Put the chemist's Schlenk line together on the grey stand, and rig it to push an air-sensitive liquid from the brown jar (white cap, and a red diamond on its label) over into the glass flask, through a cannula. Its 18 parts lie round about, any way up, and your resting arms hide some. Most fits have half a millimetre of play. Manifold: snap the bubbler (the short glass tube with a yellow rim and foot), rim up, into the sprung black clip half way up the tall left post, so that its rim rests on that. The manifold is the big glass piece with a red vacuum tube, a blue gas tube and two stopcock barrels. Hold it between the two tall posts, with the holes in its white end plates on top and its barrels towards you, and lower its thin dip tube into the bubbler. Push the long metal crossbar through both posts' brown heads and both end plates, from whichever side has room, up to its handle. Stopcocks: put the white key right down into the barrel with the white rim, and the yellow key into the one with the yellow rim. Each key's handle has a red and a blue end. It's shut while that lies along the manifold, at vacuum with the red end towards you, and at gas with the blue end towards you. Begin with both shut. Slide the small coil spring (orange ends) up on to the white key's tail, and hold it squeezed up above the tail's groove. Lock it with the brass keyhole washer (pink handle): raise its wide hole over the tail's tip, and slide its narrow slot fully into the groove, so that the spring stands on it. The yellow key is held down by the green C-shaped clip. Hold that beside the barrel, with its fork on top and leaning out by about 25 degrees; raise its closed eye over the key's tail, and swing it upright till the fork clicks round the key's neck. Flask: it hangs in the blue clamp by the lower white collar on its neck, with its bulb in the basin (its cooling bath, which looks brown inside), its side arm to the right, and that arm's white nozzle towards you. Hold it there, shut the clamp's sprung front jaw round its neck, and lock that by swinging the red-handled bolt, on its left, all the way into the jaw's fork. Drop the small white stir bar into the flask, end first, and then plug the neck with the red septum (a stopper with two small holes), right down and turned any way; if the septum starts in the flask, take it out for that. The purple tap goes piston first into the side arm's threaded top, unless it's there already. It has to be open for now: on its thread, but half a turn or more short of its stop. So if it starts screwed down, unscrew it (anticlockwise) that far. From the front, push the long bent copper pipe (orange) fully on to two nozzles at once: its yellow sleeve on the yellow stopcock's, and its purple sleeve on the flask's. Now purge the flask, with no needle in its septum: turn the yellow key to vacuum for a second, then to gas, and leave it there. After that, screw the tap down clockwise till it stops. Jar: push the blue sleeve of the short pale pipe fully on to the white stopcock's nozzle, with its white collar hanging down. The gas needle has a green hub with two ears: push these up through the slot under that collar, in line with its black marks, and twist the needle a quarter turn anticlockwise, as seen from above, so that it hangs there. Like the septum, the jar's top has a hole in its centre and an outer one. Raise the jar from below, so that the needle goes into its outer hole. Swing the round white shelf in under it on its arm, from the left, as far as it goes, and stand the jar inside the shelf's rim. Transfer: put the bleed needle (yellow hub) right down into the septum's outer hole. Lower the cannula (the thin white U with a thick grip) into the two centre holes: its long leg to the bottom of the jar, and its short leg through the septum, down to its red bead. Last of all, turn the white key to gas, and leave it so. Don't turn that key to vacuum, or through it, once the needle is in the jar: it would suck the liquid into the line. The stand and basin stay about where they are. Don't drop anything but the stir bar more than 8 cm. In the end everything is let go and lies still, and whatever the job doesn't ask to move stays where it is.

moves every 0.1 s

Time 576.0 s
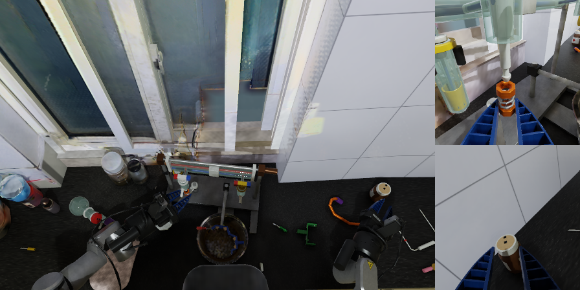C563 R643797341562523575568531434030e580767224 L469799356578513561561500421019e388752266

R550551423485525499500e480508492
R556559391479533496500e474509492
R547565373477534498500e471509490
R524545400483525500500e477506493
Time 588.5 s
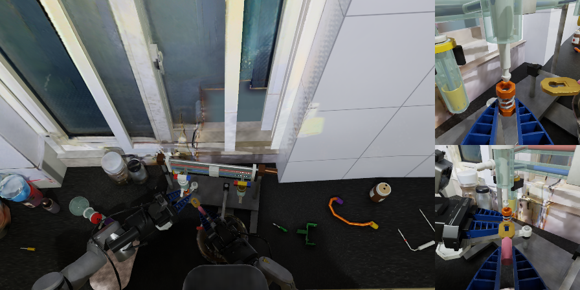C563 R482792337440526576579499562013e579770244 L469799356578513561561500421019e388752266

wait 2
L500499499
L500497498499500501490
L499497499
L498496500
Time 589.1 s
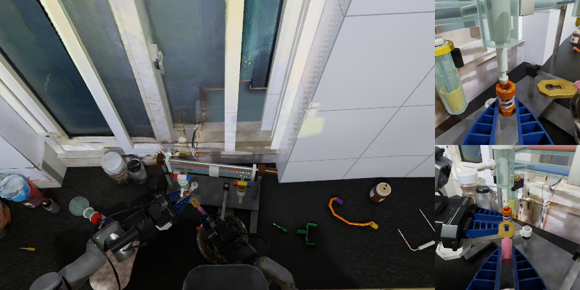C563 R482792337440526576578499562013e579770245 L469798355578514560561500421019e387751265

L498496500
L498496501
L499496501
L499496501
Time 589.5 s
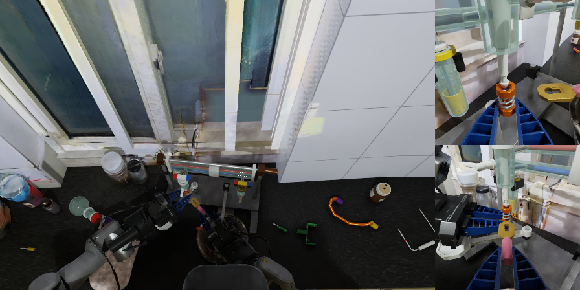C563 R482792337440526576578499562013e579770245 L469797355578514560561500421019e387750265

L499496501
L499496501
L499495500
L499495500
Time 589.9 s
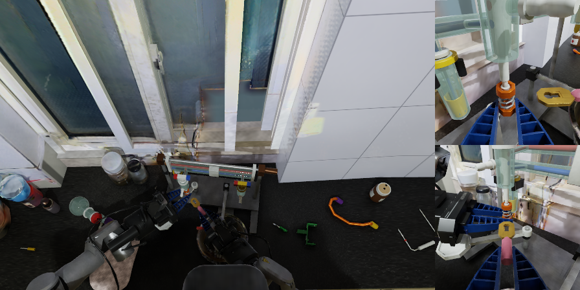C563 R482792337440526576578499562013e579770245 L469795355578514561561500421019e386749265

L499496500
L499498500
hold
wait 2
L499493500
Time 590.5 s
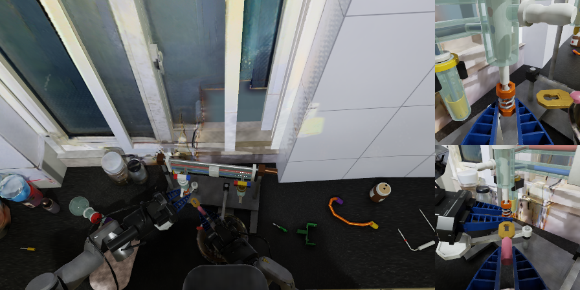C563 R482792337440526576578499562013e579770245 L469794355578514561561500421019e385748265

L499486501
L500483501
L500483500
L500482500
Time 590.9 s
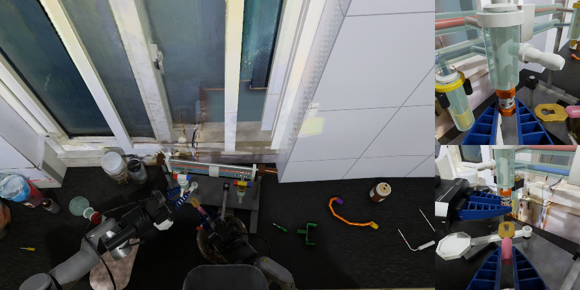C563 R482792337440526576578499562013e579770245 L469788355578514561561500421019e383745264

L500483500
L500490500
L500495501
L501498501
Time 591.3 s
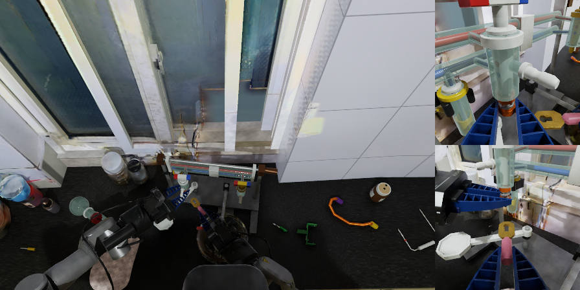C563 R482792337440526576578499562013e578770246 L469785355578515561561500421019e382743264

L501498501
L501498501
L501497501
L500498500
hold
R493501510e493503510
R481501527500501501490e479507527
R477498532e476507530
R486497517e486503517
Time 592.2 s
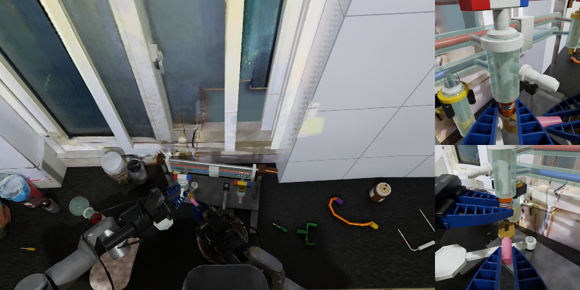C563 R475792345440525576579500562013e573772252 L469784355578514561561500421019e382743264

R497499505
hold
hold
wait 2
R500497500
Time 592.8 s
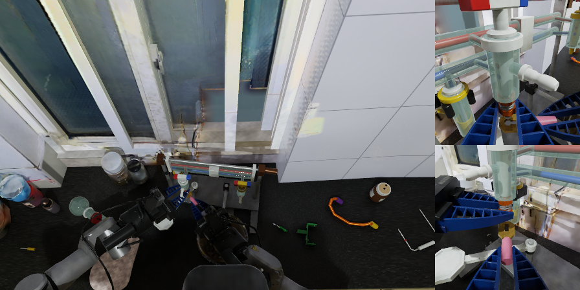C563 R475792346441525576579500561013e572772253 L469784355578514561561500421019e382743264

R500495500500500499490
R499494500
R500494500
R500494499
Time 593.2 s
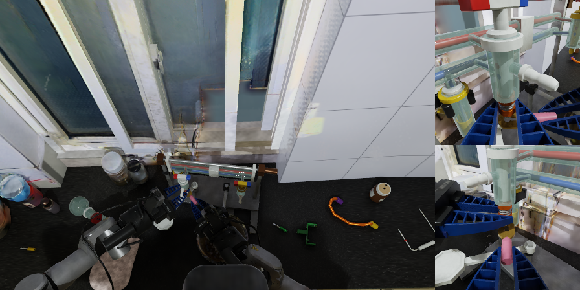C563 R475790346441526576579499561013e572772255 L469784355578514561561500421019e382743264

R500495499
R499495500
R500495500
R500494500
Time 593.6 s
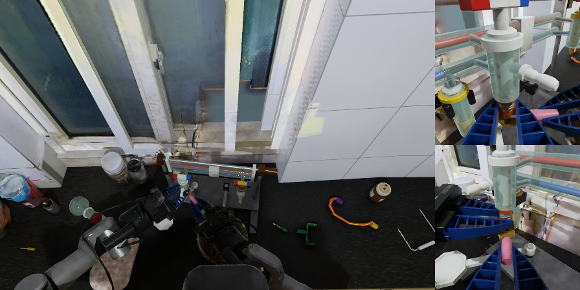C563 R474788346441526576579500561013e573771255 L469784355578514561561500421019e382743264

R500496500
R500497500
hold
hold
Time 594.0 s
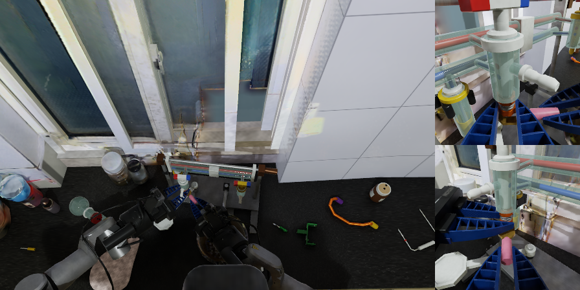C563 R474788346441526576579500561013e573771256 L469784355578514561561500421019e382743264

L500500500500500501514
L500500500500500501511
L500500500500500500508
L499502500
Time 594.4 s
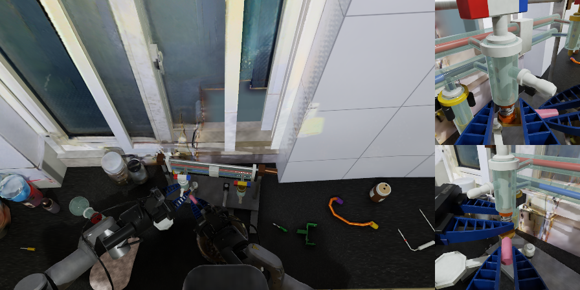C563 R475788346441526576579499561013e573771256 L469784355578514561561500421029e381742264

L499502501
L500502500
hold
L489500492e493493493
L470496479e482481480
L465495476e481478477
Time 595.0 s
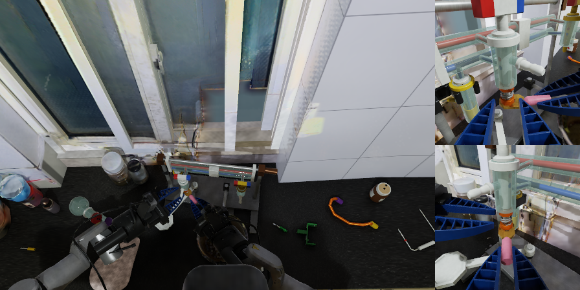C563 R474788346441526576579499562013e573771256 L464783351578514560561500421029e378739260

L481498487e490488487
L496499496
hold
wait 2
R500498500
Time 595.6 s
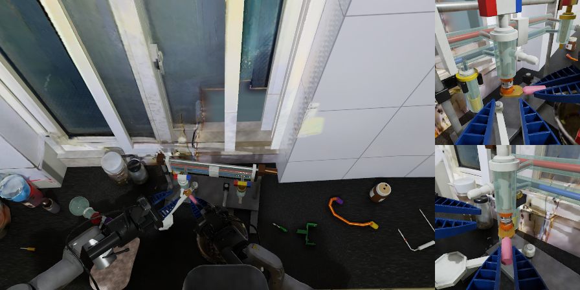C563 R474787346441526576579499562013e573771256 L459783348578515561561500421029e376736257

R500496500
R500495500
R500495500
R500495500
